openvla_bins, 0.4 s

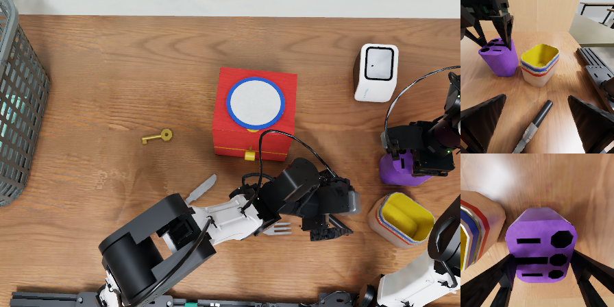R 408 14 849, 0 35 94, 9 -93 35, 70. L 240 116 805, 90 18 40, -3 94 -34, 91. Camera 893, -1 -35 -94

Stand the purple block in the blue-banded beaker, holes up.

129 125 120 127 128 128 82 128 128 128 128 128 128 255
